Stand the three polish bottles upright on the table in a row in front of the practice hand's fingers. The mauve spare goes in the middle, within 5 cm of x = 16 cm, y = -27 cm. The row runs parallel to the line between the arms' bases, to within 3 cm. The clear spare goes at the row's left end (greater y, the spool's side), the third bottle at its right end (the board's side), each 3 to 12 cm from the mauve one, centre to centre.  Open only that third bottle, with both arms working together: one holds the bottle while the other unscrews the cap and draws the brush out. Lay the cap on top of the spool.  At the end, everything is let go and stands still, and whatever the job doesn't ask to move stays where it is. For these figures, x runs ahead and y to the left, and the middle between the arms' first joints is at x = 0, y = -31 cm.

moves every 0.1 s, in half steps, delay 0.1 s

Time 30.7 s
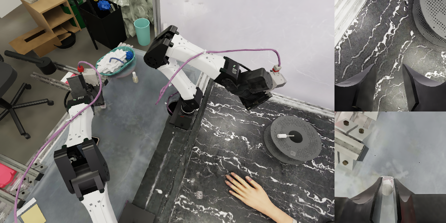C560 R419679371493566575600499509015 L592661352575563519524501403039

R499502498500500500494 L392496624487468537500
R499504498498500501494 L388494619485462534500
R500494489 L375494609486454525500
R502482484495502498490 L367492599488446520500
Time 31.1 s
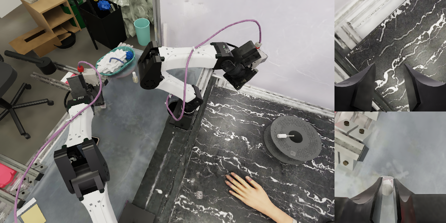C560 R419678371493566575600500509015 L576660380556575534553499415042

R514446469497502499490 L360492581494440511500
R525410454502504499490 L356488567496436506500
R554398425505508502490 L363488556499440503500
R582386408512514504490 L367490550499442503500
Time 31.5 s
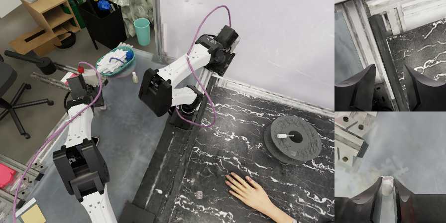C560 R420678367494567574600500509015 L555658396537577552582499443042

R609392395515518505490 L371494544499442503500
R626404399519520503490 L372496541497442503500
R642428397515522500490 L362494541499436503500
R646450391511522500490 L350492546503432501500
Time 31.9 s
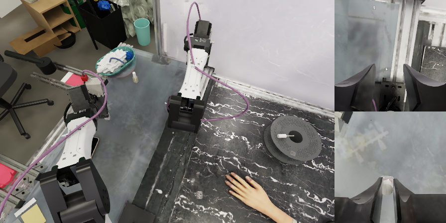C560 R433669348497568573600500504014 L532657405512575565598500481042

R641462389508520499490 L338492542505430502500
R638464390507516497490 L329490541510432503500
R635466394507514497490 L325494530513436506500
R635470396506510498490 L320498523514440508500
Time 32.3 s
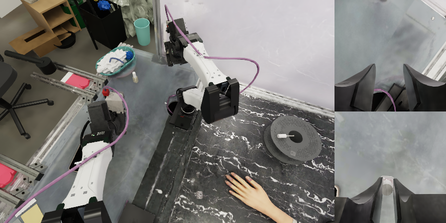C560 R455667330506568573600501492014 L505659409483577562596500527042

R639476399506508498490 L320506512512444508500
R640484402503506497490 L321516503509448507500
R640490407502506495490 L339520494507454506500
R637494410502504495490 L354520490506460504500
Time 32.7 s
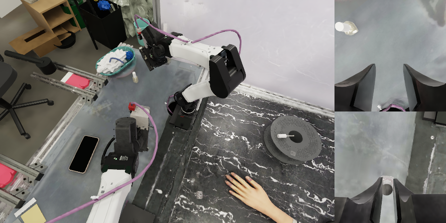C560 R479664314513566574598502481014 L478665408463578551581500559042

R636498413500504496490 L396510493503474503500
R639502416500502496490 L428500496503482501500
R641504421500504496490 L458486503503492503500
R640508424499504496490 L474482506504496505500
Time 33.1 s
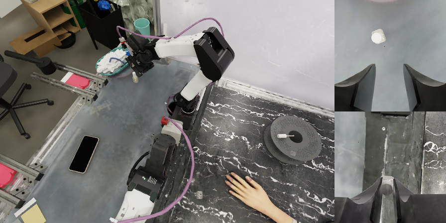C560 R504662302523564573595502469014 L464671404457579543571499571042

R645508431500506494490 L481482505
R652508443502508493490 L485482506
R634526465505508490490 L484484504
R618534484509506486490 L486484503
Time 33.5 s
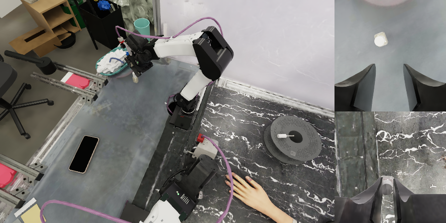C560 R529667289531566568590502457014 L463671405456579544570500571042

R568542497508500486490 L488486503
R528548500505496492490 L493492503
R499542496501494497490
R487540490498494501490
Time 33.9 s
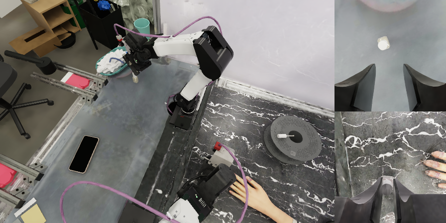C560 R540675288536565567588500453014 L461669405455577544570500572042

R491524493498494501490
R493514494
R494508496
R494506496
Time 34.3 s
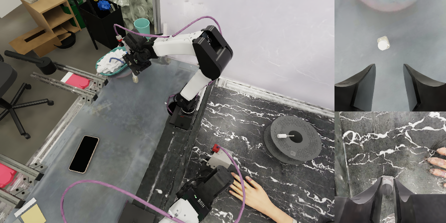C560 R539678287535565567588501453014 L461669405455578544570500572042

R493508494
R493508494
R493508494
R496506495
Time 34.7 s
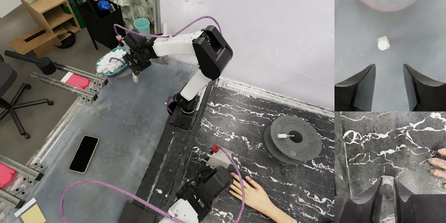C560 R539678287534565568589501454014 L461669405455578544570500572042

R498502494
R498502494
R500502494
R500504496
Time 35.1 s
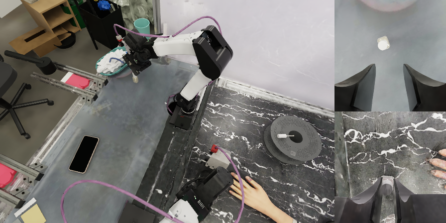C560 R539678287533565569590501456014 L461669405455578544570500572042

R499504496
R499504496
R499504496
R499504496
R499502496
R499502496
R499502496
R499502496
R499502496
R499502496
R499502496
R499502496
R499502496
R497502497499500503532 L489498504501502502500
R497502499499500503532 L475498508503502503500
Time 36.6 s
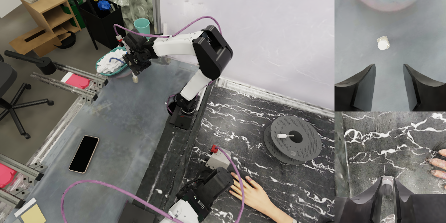C560 R539679287534565569590501456016 L461669405455578544570500571042

R497502499499500503528 L457508517505502507500
R504492505 L443520520506500509500
R507490508 L447534525504500509500
R508488510505500496500 L452540525504500509500
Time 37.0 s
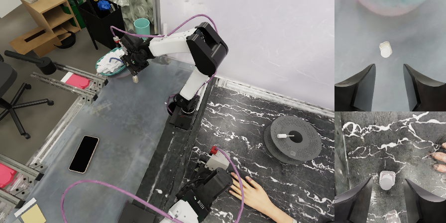C560 R538680286532567566589501455045 L458672407456578544569498572042

R498486501502498499500 L469538519500502506500
R488482492498498505500 L485540510499502503500
R479456478496500506500 L495530504
R472428468497500508500 L500520500
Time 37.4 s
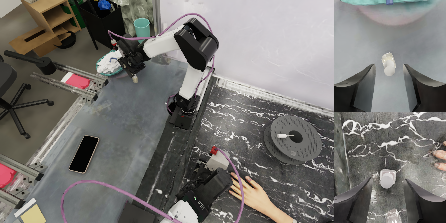C560 R536680284531569565589502455045 L454677409456578544569498572042

R467400448506510500500 L502516499
R464388430512520493500 L504518499
R442412407516528492500 L506518498498502501494
R420454389514534497500 L506518498498502501494
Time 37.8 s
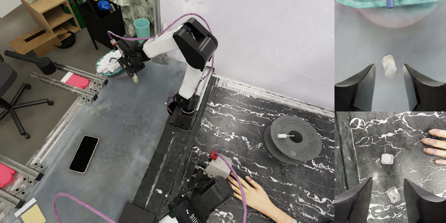C560 R533665276538565566586500450045 L453677410455577545569498572041

R407496382508536505500 L505516496498502501492
R407508384506536509500 L501510497
R425504402507530506500 L497504499499502503472
R438500417508526503500 L498500501498500501474
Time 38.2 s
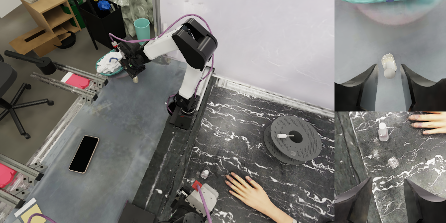C560 R521657259553556564577499436045 L454679409456578545570499572029

R461500444505520502500 L500500500498500501483
R476500466504512500500 L500500500498500501493
R487510488502504506500 L499500496498498501493
R492512497503502507500 L499500496498498501493
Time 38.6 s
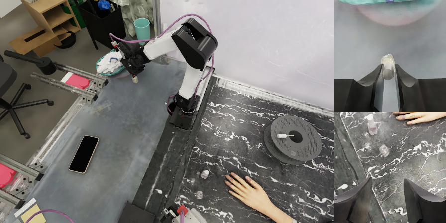C560 R516653249564549559569497428045 L453679409455577545570499572016

R494514500503500507500 L513494489495500493490
R493512505503498507500 L528490478491500488490
R493512505502498506500 L551456471490504485490
R494510507502498506500 L570424466490506485490
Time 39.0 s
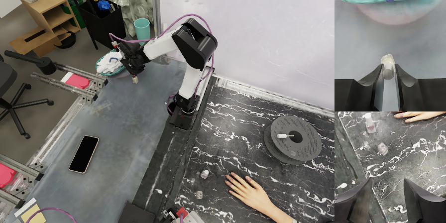C560 R516654248565549558568497427045 L454679408456579543570499571016

R496510506502498506500 L606410480494518491490
R496506506 L630406498502530499490
R499502503 L662430508501544497490
L678458504495548493490
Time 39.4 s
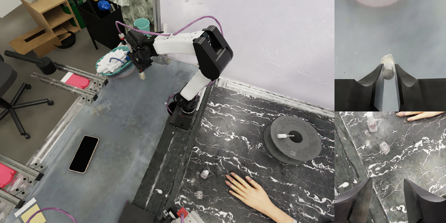C560 R515655249564550559568499427045 L467666407460579547576500565016

L685484490491550488490
L684494482489552489490
L678494473490556491490
L671492470493556494490
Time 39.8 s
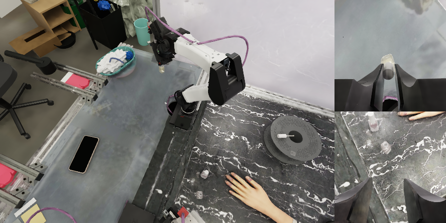C560 R515655249563550559569500427045 L494659410476578558593501537016

L666498463493562494490
L661504456492566495490
L647508449492564497490
L636508447494560496490
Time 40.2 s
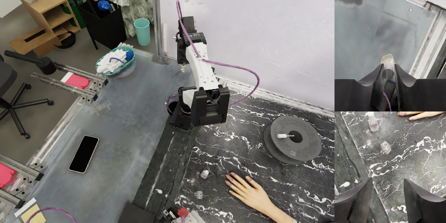C560 R515655249563550559569500427045 L522656408502577564600502495016

L622506444497554497490
L614504445497548497490
L612502441497548497490
L616500440499550496490
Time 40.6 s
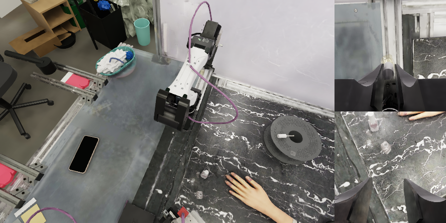C560 R515655249563550559569500427045 L545656400528576559590501456015

L624500428499558496490
L634496420500564494490
L629492402502574493490
L622488388501582491490
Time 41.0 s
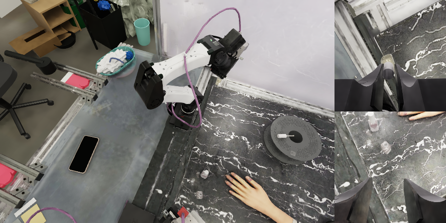C560 R515655249563550559569500427045 L565658386548578540564501423015

L588486373501582491490
L563486364499584492490
L524484353499582492490
L497488349497582493490
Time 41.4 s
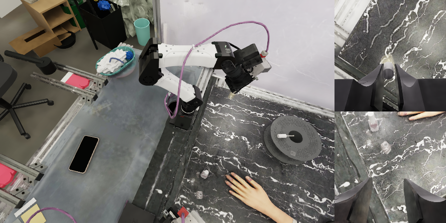C560 R515655249563550559569500427045 L577660365559580515522502403015

L471492344497578493490
L453496347495574493490
L438504346494570496490
L431510351494564496490
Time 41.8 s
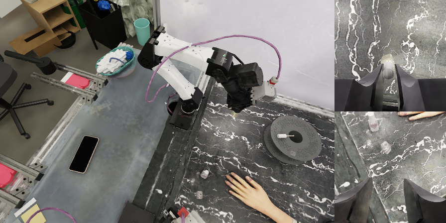C560 R515655249563550559569500427045 L573659339561577483473501404015

L425512351492562495490
L423512347490562495490
L420510344487562494490
L417508341485562495490
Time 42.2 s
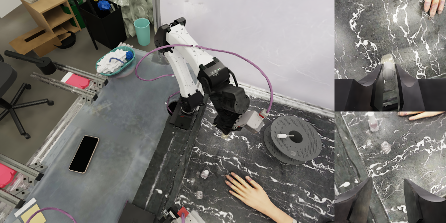C560 R515655249563550559569500427045 L558662314548577458434500425015

L436536375485544495490
L455560408483528496490
L483568455489510498490
L496562484496500500490
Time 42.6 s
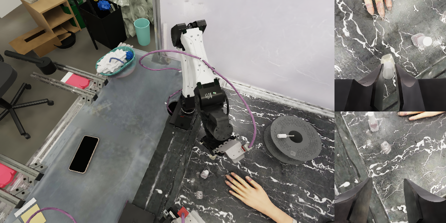C560 R515655249563550559569500427045 L546672298534577447416500446016

L500536494496498500490
L499524498496498501490
L499512498
L501504497
